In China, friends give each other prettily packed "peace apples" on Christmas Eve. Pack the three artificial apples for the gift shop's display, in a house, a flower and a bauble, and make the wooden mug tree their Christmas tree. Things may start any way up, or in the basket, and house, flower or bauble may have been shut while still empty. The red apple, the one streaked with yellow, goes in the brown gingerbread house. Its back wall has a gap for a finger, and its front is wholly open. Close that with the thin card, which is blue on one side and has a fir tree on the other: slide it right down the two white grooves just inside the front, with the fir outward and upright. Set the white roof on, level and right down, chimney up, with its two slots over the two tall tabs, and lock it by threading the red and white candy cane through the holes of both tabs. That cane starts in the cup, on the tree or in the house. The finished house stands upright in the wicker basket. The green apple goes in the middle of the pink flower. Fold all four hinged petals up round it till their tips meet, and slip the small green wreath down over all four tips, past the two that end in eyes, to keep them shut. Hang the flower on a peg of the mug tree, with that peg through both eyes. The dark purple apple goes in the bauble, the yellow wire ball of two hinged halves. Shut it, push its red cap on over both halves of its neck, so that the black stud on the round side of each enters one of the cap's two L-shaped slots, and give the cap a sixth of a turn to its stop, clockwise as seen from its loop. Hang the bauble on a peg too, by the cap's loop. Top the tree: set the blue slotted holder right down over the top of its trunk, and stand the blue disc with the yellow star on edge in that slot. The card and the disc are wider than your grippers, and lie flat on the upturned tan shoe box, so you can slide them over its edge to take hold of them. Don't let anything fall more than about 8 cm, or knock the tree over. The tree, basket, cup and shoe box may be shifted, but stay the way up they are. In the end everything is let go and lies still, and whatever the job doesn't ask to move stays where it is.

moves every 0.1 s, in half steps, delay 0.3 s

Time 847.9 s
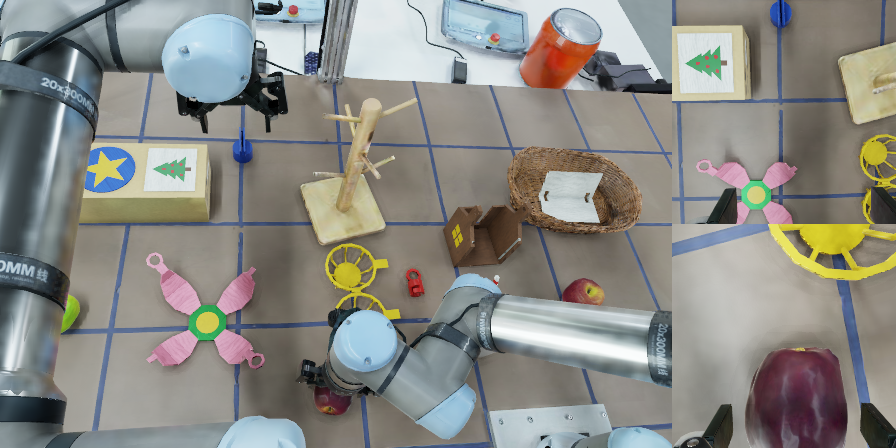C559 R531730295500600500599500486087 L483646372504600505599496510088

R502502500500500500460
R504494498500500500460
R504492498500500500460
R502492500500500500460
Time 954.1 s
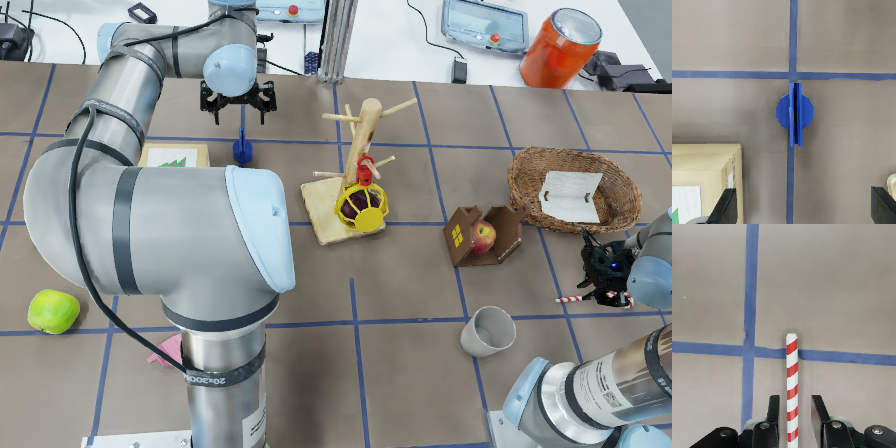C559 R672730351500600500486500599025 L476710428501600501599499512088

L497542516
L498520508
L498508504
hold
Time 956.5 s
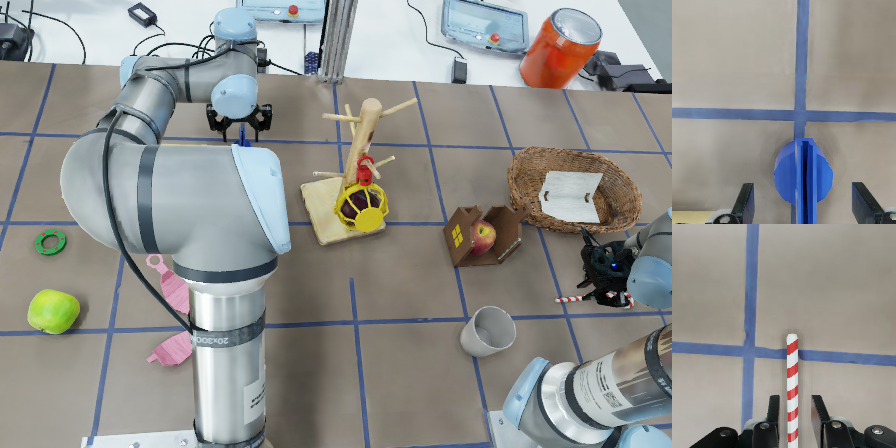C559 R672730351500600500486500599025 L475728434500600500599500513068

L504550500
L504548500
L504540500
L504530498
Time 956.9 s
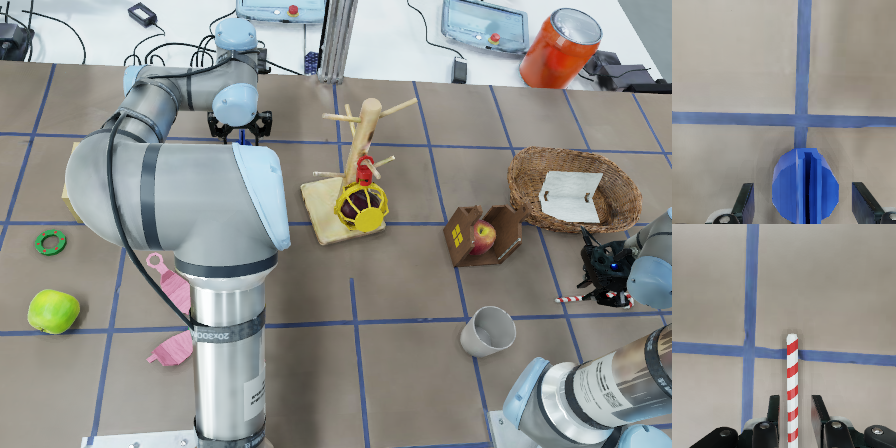C559 R672730351500600500486500599025 L475734434500600500599500513068

L504520498
L504512498500500500460
L504508498500500500460
L504506500500500500460
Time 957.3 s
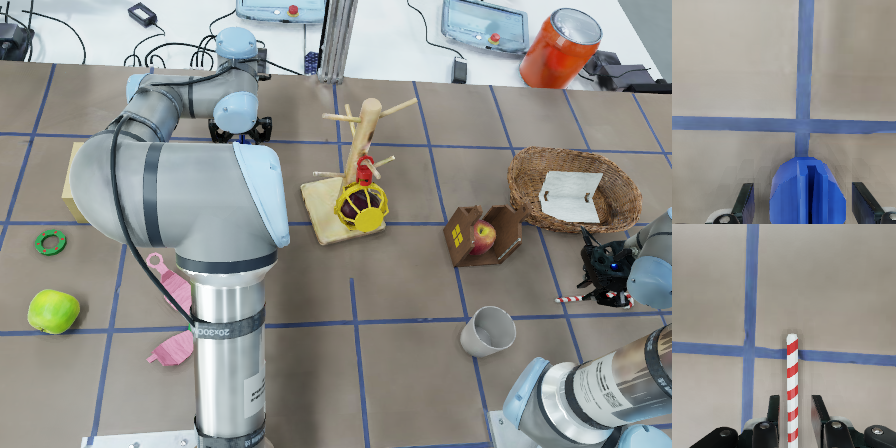C559 R672730351500600500486500599025 L475737434500600500599500513068

L502504500
L502502500500500500460
L500502500500500500460
L500502500500500500460
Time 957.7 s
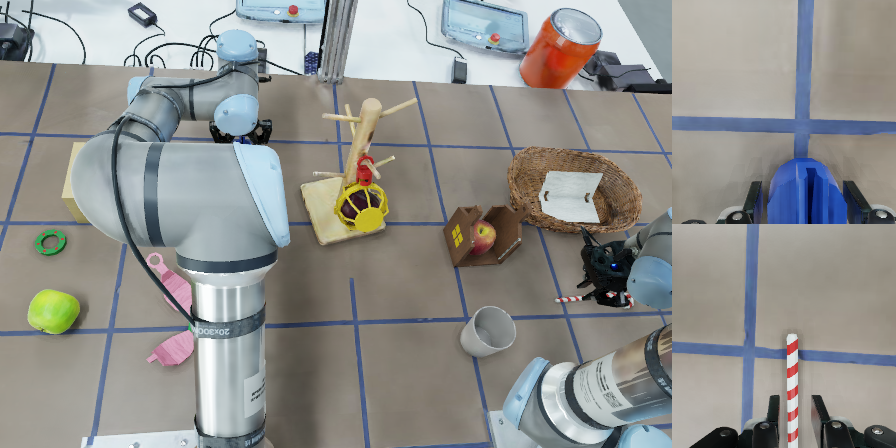C559 R672730351500600500486500599025 L476738434500600500599500513048

L500502498500500500460
hold
hold
hold
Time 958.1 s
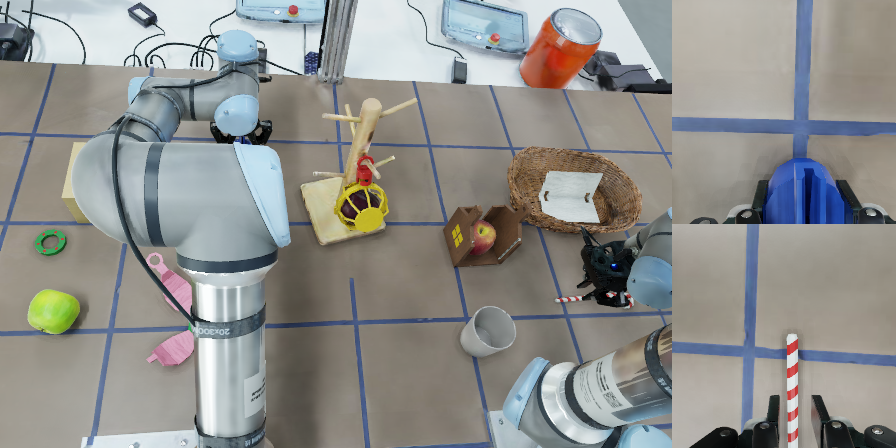C559 R672730351500600500486500599025 L476738434500600500599500513048

hold
L500488498
L500476498
L500466498
L500454500
L500444502
L500442502
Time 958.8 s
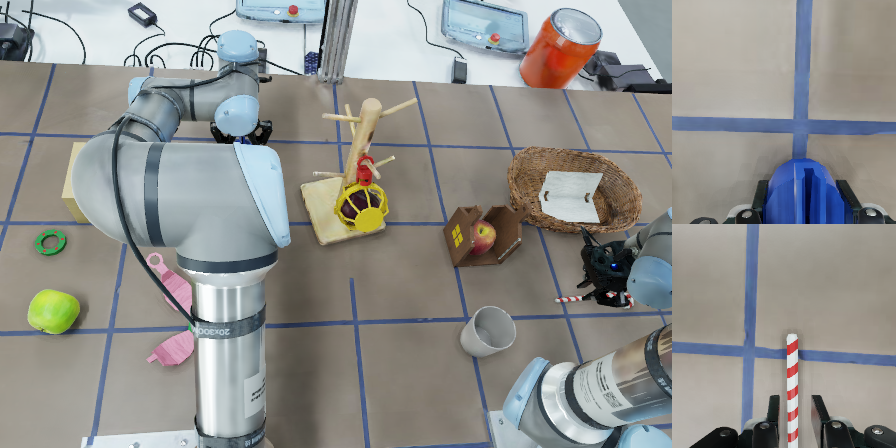C559 R672730351500600500486500599025 L476737433500600499599500513048

L498444502
L498456502
L498468502
L498478502
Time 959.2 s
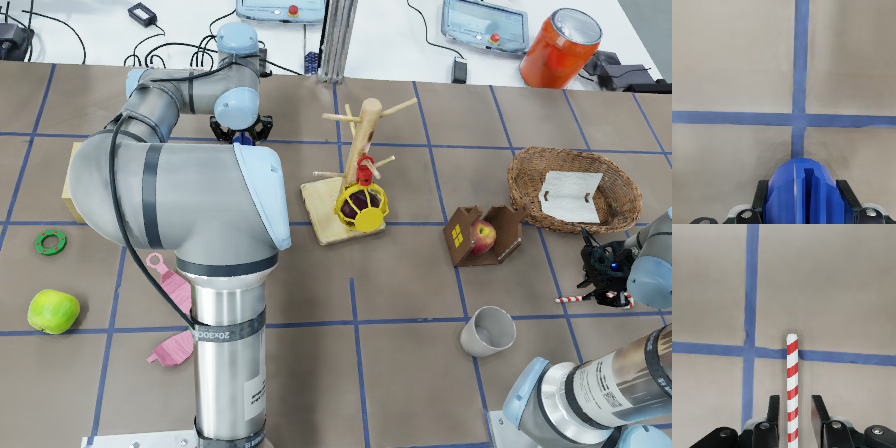C559 R672730351500600500486500599025 L476732433500600499599500513048

L498484502
L498490502
L498494502
hold
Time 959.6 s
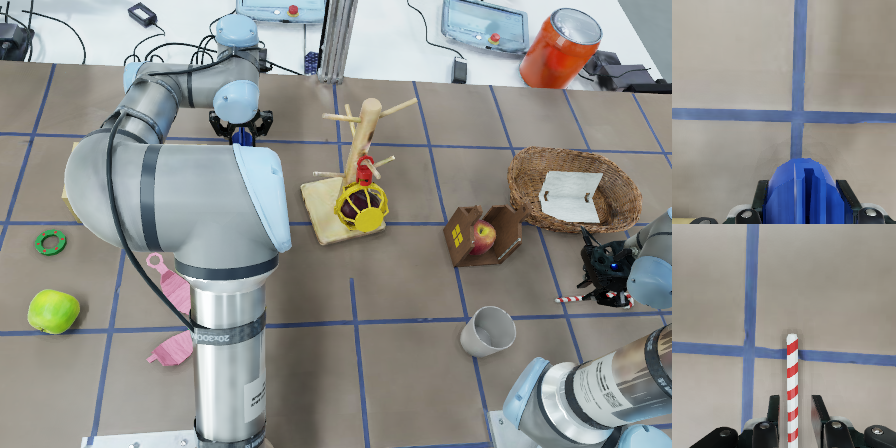C559 R672730351500600500486500599025 L476729433500600499599500513048

hold
hold
hold
hold
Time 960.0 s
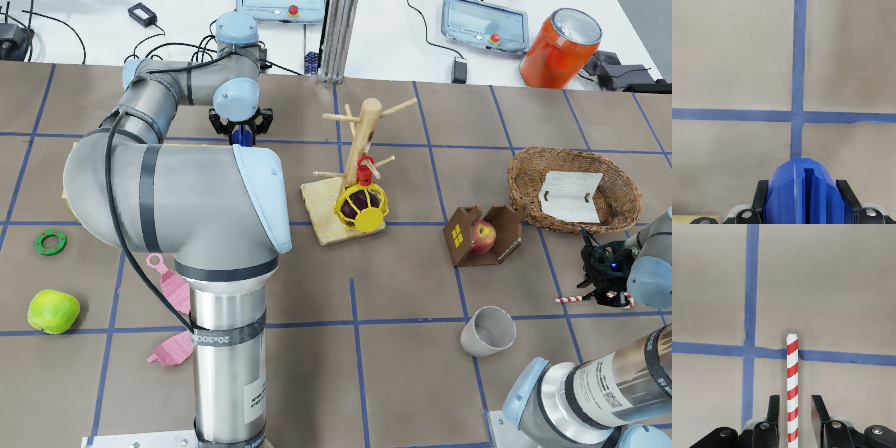C559 R672730351500600500486500599025 L476728434500600500599500513048

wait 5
L512486501
L542436500500506500490
L586366497500514500490
L637282484500522500490
L621302485500520500490
L651252459500526500490
L612310463500520500490
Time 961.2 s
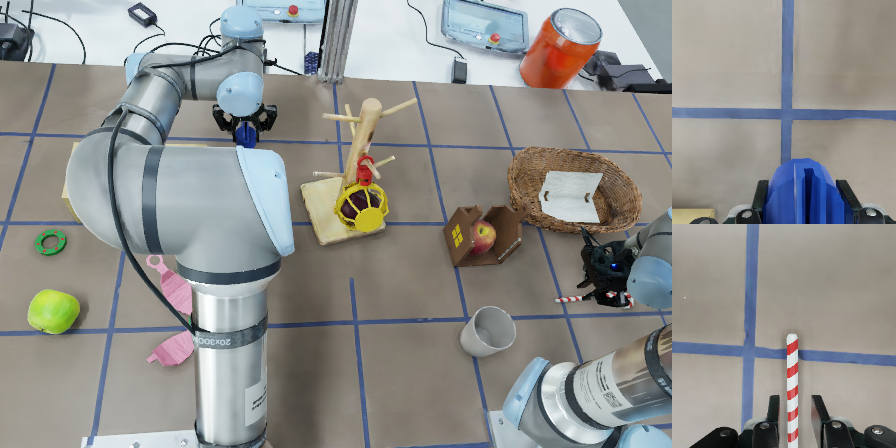C559 R672730351500600500486500599025 L482719434500600499600500510048

L638262434500524500490
L605316444502518500490
L625274413502522500490
L594326429502518500490
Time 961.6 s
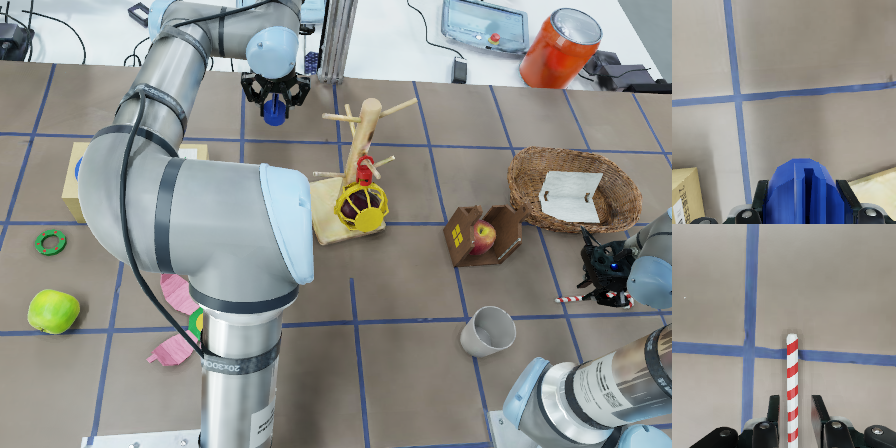C559 R672730351500600500486500599025 L498693430500600499600500501048

L606300404500520500490
L600302394500520500490
L586326399500518500490
L563370422500514500490
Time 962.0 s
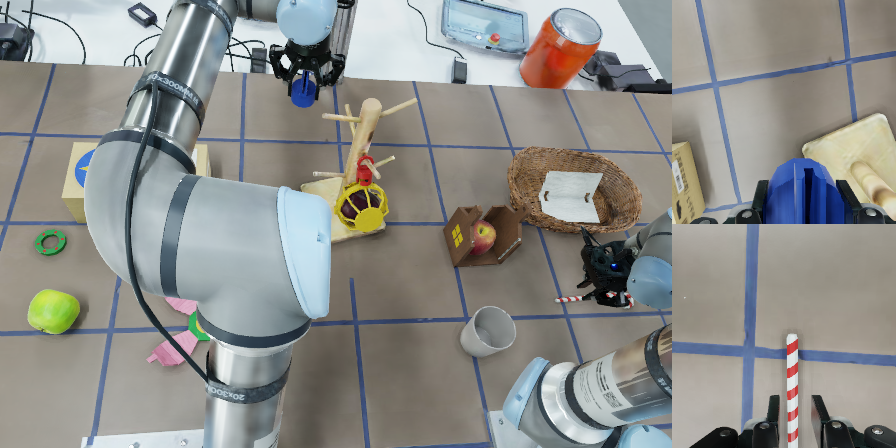C559 R672730351500600500486500599025 L512667420500600499600500491048

L539416448502508500490
L522452471
L511474485
L504484492
